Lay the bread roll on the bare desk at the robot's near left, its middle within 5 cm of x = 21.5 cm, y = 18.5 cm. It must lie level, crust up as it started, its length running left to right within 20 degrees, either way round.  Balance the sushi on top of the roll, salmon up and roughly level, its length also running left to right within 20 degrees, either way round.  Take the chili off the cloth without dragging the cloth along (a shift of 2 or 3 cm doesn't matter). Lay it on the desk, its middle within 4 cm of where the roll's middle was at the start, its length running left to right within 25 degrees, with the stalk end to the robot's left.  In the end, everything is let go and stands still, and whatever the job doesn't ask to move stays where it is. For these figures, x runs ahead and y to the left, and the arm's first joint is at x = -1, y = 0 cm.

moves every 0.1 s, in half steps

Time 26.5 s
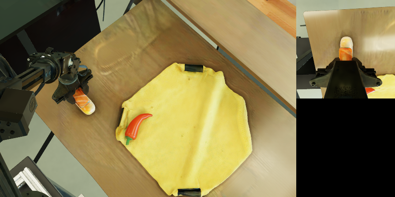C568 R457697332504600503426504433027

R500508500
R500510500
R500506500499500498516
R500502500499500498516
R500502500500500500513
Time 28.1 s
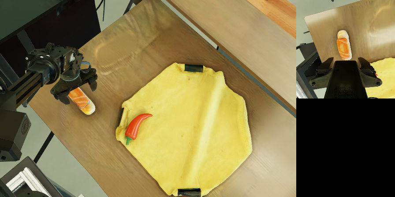C568 R460687329503600502413504451055

R550488474500542500500
R552490471500542500500
R551492469499542498500
R551494469499542498500
R549496470500540500500
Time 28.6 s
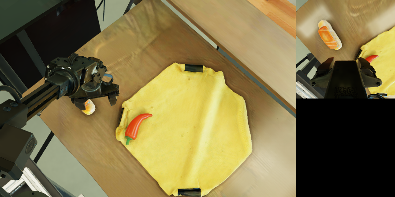C568 R469686324504600500402504480055

R550498472500542500500
R552498471500542500500
R549502470500542500500
R549506468500544500500
R545510471500540500500
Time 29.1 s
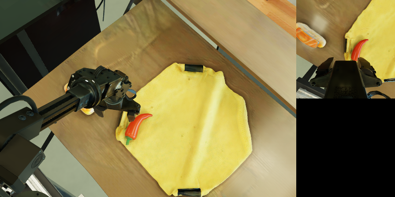C568 R480687317503600499402504518055

R539510477500534500500
R531512480500528500500
R521516487500522500500
R514516491500518500500
R508516493498514501500
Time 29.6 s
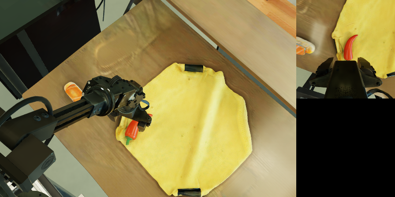C568 R485690315504600499406504535055

R506516494498512501500
R506516494500512500500
R506516492498512501500
R506512494498510501500
R505506494
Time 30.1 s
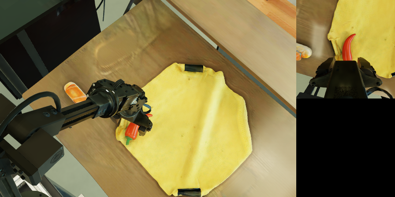C568 R486693314503600498410504543055

R505500496
R505500496
R503500497
R503500497
R503500497
R503500497
R503500497
R503500497
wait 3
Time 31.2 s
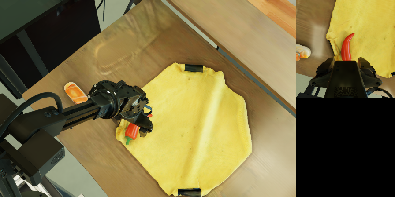C568 R486693314503600498411504544055

R502516499
R502534499
R499538496
R497534497
R497526499
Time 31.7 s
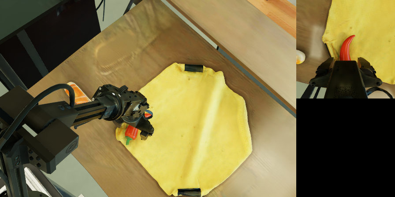C568 R487700314504600498411504545055

R497520499
R500512500
R497510499
R500506500500500500460
R500502500500498500460
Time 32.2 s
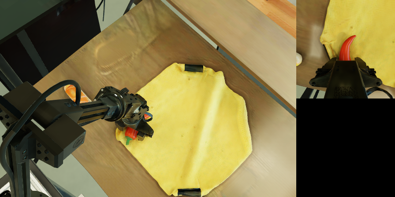C568 R487703314503600498411504545034

R500502500500498500460
R501500502500500500474
R500500500500500500475
R498500501500498500476
R500500500500498500476
R501482502500504500490
R499462503500510500490
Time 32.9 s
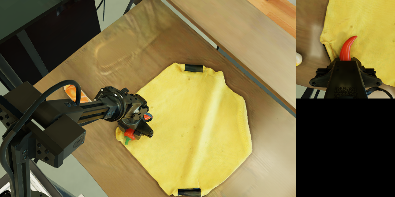C568 R486703314503600497411504546025

R499454517500524500490
R504452532504534499490
R502464547503534497490
R501470556503534497490
R496480560502532499490
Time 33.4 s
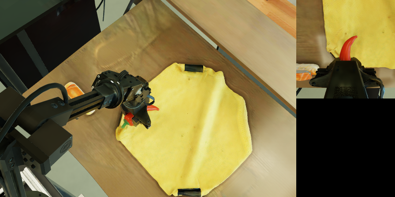C568 R487693321502600497434503575025

R494486561500532500490
R491494559500532500490
R491498559500532500490
R493500559498532501490
R493500559498532501490
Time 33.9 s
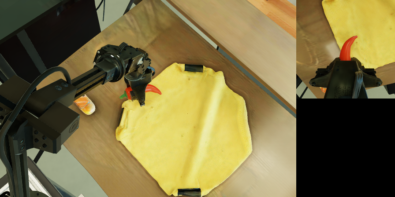C568 R488691336501600497465503594025

R491500559500532500490
R491500559500532500490
R491500559500532500490
R491502559498532501490
R491502559498534501490
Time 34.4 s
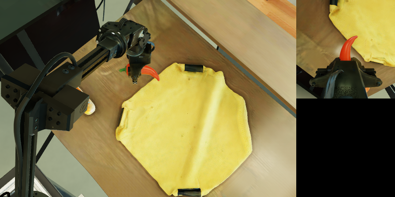C568 R488691350499600497500503600025

R491504559500534500490
R491506557500532500490
R490508555499532503490
R490514555498534501490
R490518555498534501490
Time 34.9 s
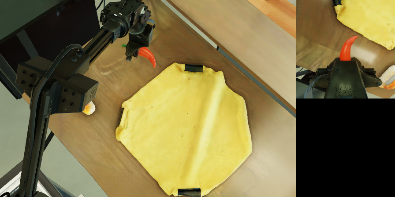C568 R490693364498600498536502593025

R488524548498530501490
R489528539500526500490
R489526526498518501490
R490524516498510501490
R490520509500506500490
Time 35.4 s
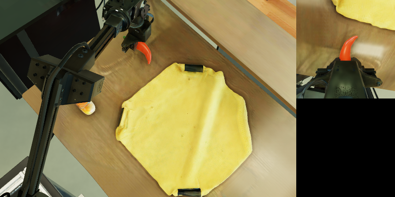C568 R489699371497600498555504584025

R492518507500504500490
R494514508500504500490
R492514509
R493512511502502499490
R494512508502504499490
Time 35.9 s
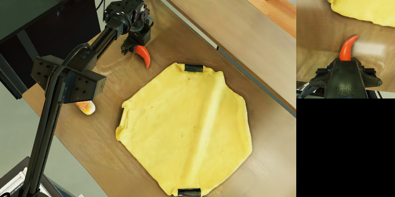C568 R489703371496600497559504581025

R494508506
R494500508
R494500508
R494500506
R491502505
R494500506
R493500504
R493500504
R494500506
R492500507
R494500506
R494500506
R493500504
R493500504
R491500505
R493500504
R494500506500498500519
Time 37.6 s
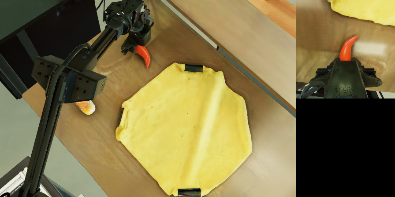C568 R490703371497600498560504580026

R494500506500498500519
R493500504500498500515
R493498504
R493498504
R491498505
R494498506
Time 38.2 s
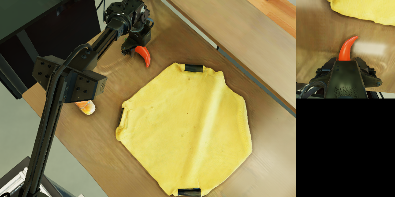C568 R490704371496600498560504580042

R493480504500498500513
R493460504502498499513
R495432506502498499507
R502410506
R525406500
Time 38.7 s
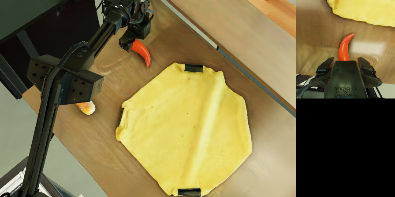C568 R489693371496600496559506580055

R547408496
R536442495
R522476495
R506490498
R499494503
